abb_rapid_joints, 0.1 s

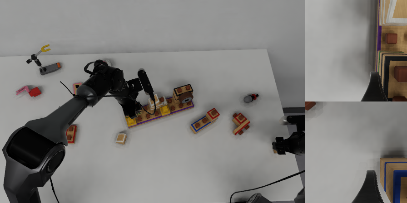R joints -48 84 -35 20 36 -62, 203 -453 51, 26 0 -96, 0 -100 0, 59. L joints -28 116 -90 -12 57 48, 361 41 85, 7 -25 -97, -96 -28 0, 50. Camera 5 1 853, 43 -3 -90, -6 -100 1
T_ROB_R: MoveAbsJ [-47.9,84.1,-35.5,19.9,36.4,-61.9], vmax, fine, tool0;
T_ROB_R: g_MoveTo 59.0;
T_ROB_L: MoveAbsJ [-28.3,115.6,-89.8,-11.6,57.4,48.3], vmax, fine, tool0;
T_ROB_L: g_MoveTo 50.1;

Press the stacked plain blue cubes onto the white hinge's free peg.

T_ROB_R: MoveAbsJ [-47.5,84.0,-35.1,20.0,36.1,-61.5], vmax, fine, tool0;
T_ROB_R: g_MoveTo 54.0;
